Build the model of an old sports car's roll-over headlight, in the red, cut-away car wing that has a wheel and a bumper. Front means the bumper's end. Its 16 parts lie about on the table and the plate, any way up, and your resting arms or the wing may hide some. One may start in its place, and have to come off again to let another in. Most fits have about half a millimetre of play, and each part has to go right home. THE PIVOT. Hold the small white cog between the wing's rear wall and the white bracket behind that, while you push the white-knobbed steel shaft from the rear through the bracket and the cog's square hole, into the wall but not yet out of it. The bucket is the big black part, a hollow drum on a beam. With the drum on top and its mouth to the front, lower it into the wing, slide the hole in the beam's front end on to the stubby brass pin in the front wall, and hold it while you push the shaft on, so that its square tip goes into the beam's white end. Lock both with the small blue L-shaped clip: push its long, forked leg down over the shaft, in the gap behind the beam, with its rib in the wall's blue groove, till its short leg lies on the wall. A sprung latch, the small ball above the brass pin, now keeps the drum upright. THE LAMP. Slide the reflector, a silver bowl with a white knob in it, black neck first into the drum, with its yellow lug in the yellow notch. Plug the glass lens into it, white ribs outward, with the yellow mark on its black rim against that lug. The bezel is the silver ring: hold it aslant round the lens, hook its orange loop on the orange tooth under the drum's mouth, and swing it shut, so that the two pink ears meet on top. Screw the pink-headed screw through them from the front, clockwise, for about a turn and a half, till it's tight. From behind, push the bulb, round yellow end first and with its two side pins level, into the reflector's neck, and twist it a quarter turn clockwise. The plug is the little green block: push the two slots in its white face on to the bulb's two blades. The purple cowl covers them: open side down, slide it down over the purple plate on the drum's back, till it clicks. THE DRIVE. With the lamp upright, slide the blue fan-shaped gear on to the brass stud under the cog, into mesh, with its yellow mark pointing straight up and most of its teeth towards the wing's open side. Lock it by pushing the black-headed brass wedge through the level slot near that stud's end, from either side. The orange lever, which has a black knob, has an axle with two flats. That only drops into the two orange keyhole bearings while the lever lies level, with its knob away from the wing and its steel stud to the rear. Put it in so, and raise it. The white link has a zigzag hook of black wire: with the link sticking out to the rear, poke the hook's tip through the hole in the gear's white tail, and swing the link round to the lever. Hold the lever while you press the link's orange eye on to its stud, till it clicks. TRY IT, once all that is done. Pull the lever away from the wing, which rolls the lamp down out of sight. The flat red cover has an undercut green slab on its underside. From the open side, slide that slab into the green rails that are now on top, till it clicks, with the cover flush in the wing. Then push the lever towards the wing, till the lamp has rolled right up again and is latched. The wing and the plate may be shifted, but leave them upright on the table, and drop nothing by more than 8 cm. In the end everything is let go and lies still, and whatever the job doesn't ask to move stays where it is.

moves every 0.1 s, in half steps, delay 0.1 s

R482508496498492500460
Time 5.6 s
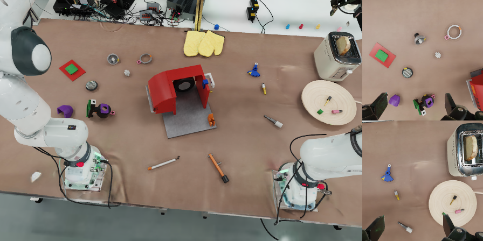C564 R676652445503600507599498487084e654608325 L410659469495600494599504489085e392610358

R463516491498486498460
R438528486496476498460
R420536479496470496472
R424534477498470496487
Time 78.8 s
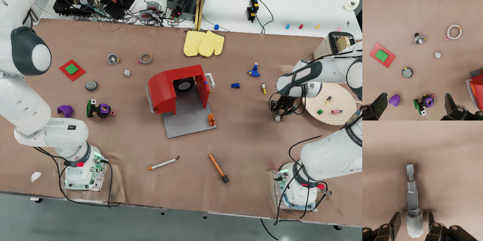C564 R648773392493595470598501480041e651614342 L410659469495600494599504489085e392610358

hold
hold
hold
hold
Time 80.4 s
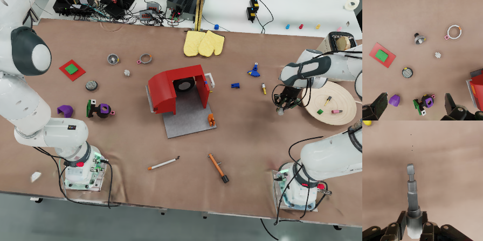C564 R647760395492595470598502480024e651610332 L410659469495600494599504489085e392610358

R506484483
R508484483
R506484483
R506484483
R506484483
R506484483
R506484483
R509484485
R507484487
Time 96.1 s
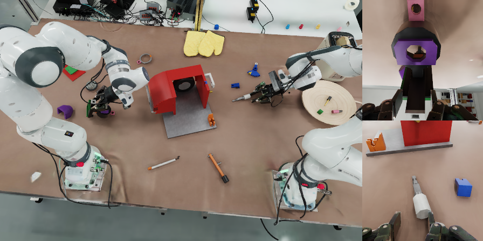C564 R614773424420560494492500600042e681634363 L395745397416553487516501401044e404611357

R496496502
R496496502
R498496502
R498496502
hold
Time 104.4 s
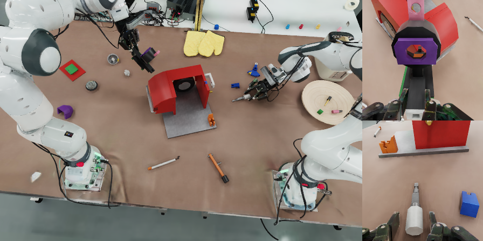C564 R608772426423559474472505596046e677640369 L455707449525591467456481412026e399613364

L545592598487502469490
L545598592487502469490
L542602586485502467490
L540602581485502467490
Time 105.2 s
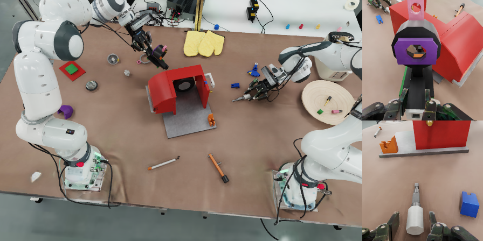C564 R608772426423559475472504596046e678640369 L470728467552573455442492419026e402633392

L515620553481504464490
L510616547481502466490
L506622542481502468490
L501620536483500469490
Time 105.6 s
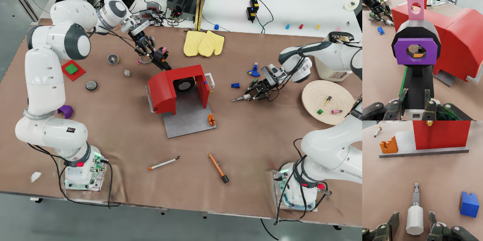C564 R608772426423559475472504596046e678640369 L473739470560562449437497423026e401645402

L499610530484500475490
L496600524486496483490
L494590521489494491490
L492578517492494497490
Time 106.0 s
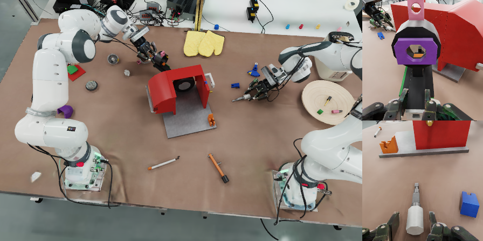C564 R608772426423559475472504596046e678640369 L475751473565553445434502425026e400659409

L491570513492494499490
L489562511492494501490
L487562509492492501490
L485564507490492501490
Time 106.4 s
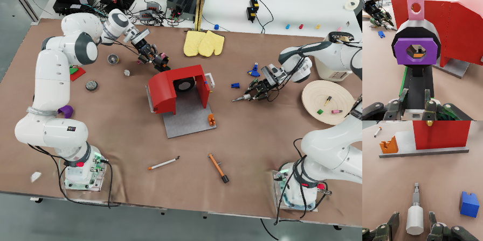C564 R608772426423559475472504596046e678640369 L476754474566552445434503425026e400663411

L485566507490492501490
L485568507492492501490
L485568507492494503490
L485562509492492503490
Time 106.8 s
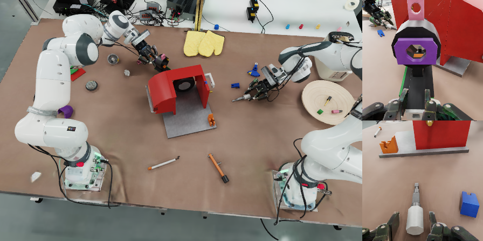C564 R608772426423559475472504596046e678640369 L476757473566551444434503425026e400665412

L485556509492492503490
L485552507492492503490
L485550507492492503490
L485550507492494503490
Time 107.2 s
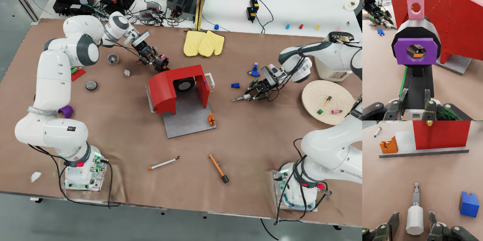C564 R608772426423559475472504596046e678640369 L476758474566551445434503425026e400666412

L485550507492494503490
L484550505492494503490
L484550503492494503490
L484550503492494503490
L484550503492494503490
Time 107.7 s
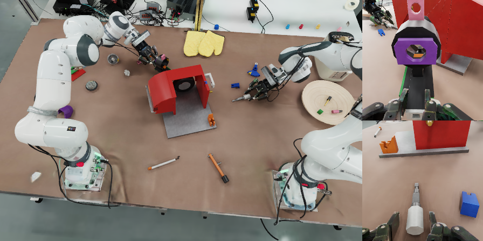C564 R608772426423559475472504596046e678640369 L476758474566551445434503425026e400667412

L484550503492494503490
L484550503492494503490
L484550503492494503490
L484546503492494503490
L488538503494494503490
L494522503496496502490
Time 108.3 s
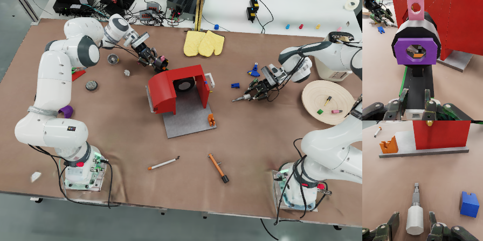C564 R608772426423559475472504596046e678640369 L474762474567550445435502424026e400669413

L498508502
hold
hold
hold
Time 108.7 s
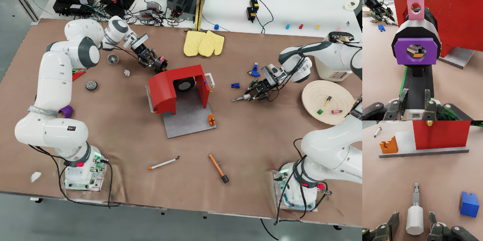C564 R608772426423559475472504596046e678640369 L474764475567549445436502423026e399671413

hold
hold
R500502500500500500460 L500506500
R500502500500500500460 L498512500
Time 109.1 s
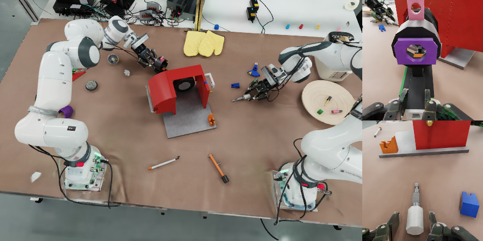C564 R608772426423559475472504596046e678640369 L474764475567549445436501423026e399671413

R500484500500500500460 L498520498
R502468500500500500469 L498528498
R504448502500500500475 L498534498
R506434501500500500475 L498534500
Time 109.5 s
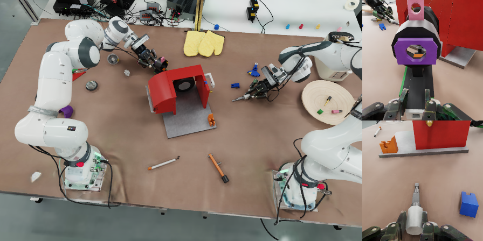C564 R608771426423559475472504596024e677639369 L474766475567549445437500422026e399672413

R506428497498500502475 L498530502
R505432493 L498524502
R505442491 L498520504
R505450491 L498516504
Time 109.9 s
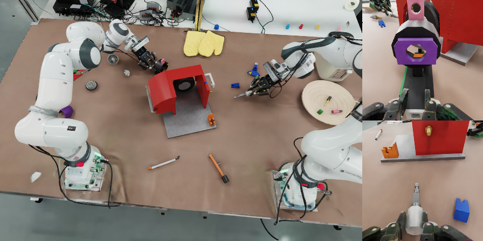C564 R609764428424560475471503596024e675635366 L474769474568549445437499422026e399674414

R505458491 L498514504
R505460493 L498514504
R503462494 L498514502
R503460494 L498514502
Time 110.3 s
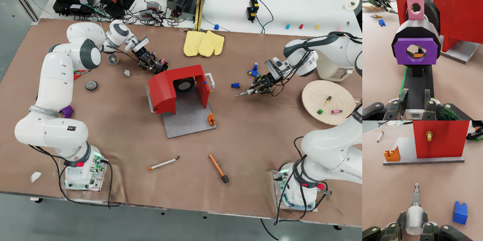C564 R610760427424560475471503596024e675632363 L474770474568549445437499422026e399675414

R501462494 L498514502
R501468494 L498512502
R501472494 L498510502
R499478492 L498510502
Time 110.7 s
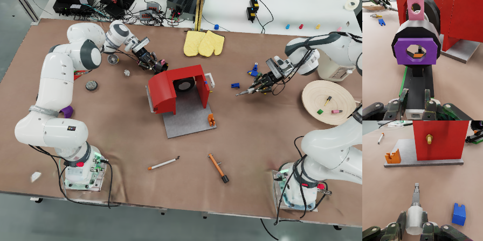C564 R610758428424560475471503596024e674631362 L474771474568549445437499422026e399676414

R499480492 L498508502
R499480494 L498508502
R499480494 L498508502
R500478496 L498510502504502500518
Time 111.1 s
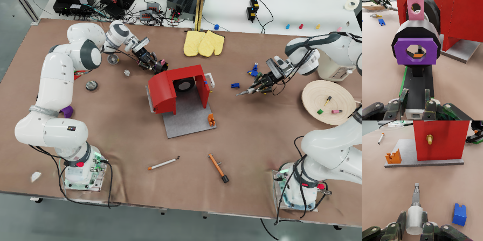C564 R610758427424560475471503596024e674630362 L474771474568549445437499422026e399676414

R500478496 L498510502502502500518
R500478496 L498508500502502500518
R500480496 L498508500502502500511
R500480496 L496510500
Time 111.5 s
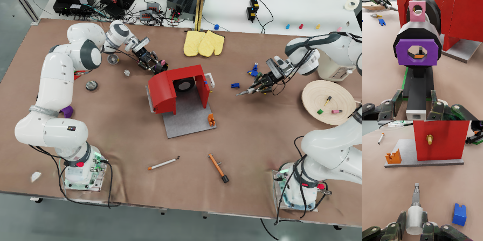C564 R610758427424560475471503596024e674630362 L474771475568549445437500422044e399676414

R502482496 L496510498
R502484496 L496510498
R500486496 L496510498
R500488496 L496510498
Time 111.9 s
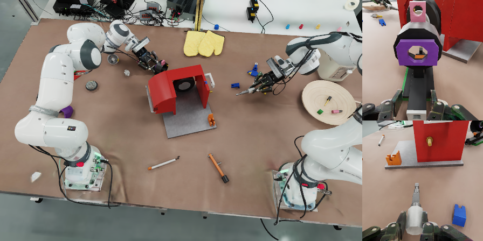C564 R610757427423559475472503596024e675630361 L474771475568549445437500422044e399676414

R500488496 L496510498
R500488496 L496510498
R500488496 L496508500
R500488496 L498506500
R500488496
R500492498
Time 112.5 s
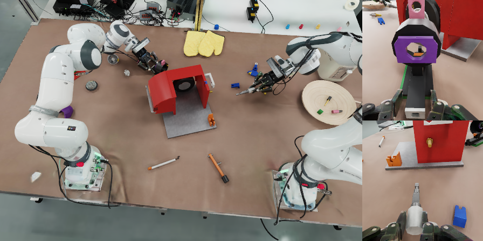C564 R610756427423559475472504596024e675630361 L474772474567549445437499422044e399677414

R500496498
hold
hold
hold
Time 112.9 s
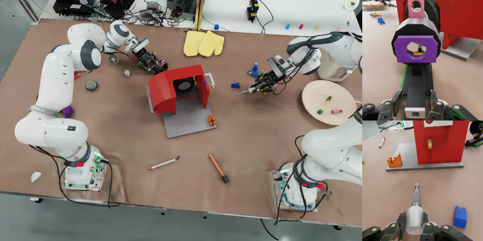C564 R610755427423558475472504596024e675630361 L474772475567549445437500422044e399677414

hold
hold
L491494507
L483486516
L468472527
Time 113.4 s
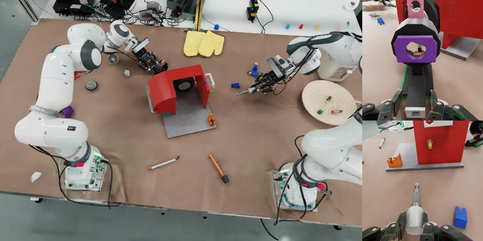C564 R610755427423558475472504596024e675630361 L473772475567550445437500423044e399677414

L455460532
L452454527497492510525
L456452520496480520525
L462450502495470531524
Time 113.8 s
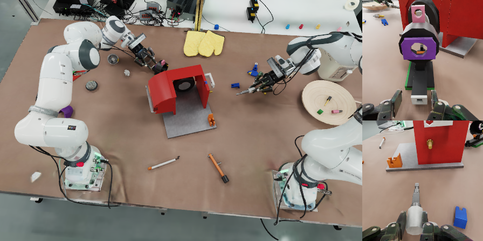C564 R610755427423558475472504596024e675630361 L467767481568552448439501421058e397674414

L464446485498464538511
L457438466496460541500
L445434451496456543500
L432436440496454543500
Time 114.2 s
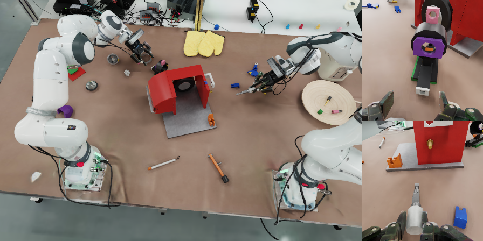C564 R610755427423558475472504596024e675630361 L463762484565564459453493412070e396660409

L426440435496452543500
L419446431496450541500
L417450429496448539500
L413454430498448538500
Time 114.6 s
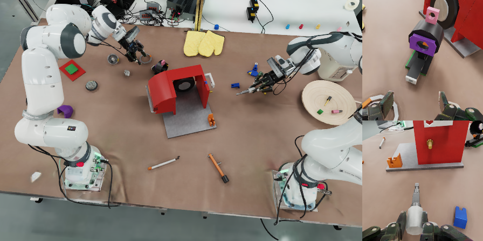C564 R610755427423558475472504596024e675630361 L454756480559575470470486406070e396642400

L411456428498448538500
L409462428500448540500
L405464426500450540500
L407470428500452540500
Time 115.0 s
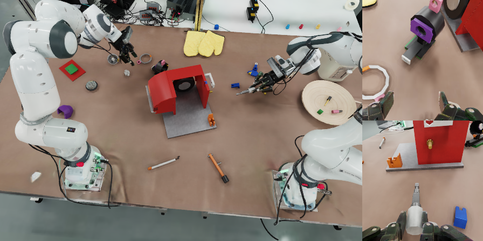C564 R610755427423558475472504596024e675630361 L442752474549586483495483402070e397628388

L407474430500452540500
L412480434500452540500
L420486437500452538500
L443486447500462526500
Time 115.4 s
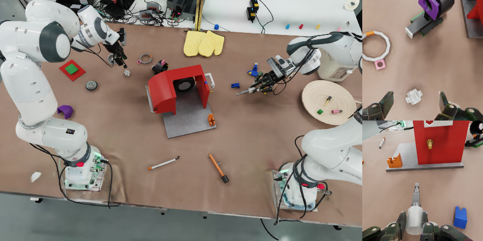C564 R610755427423558475472504596024e675630361 L430751468533594492518485403070e397620378

L451492452500464524500
L454496458500464524500
L456498462502466524500
L463498465502468522500
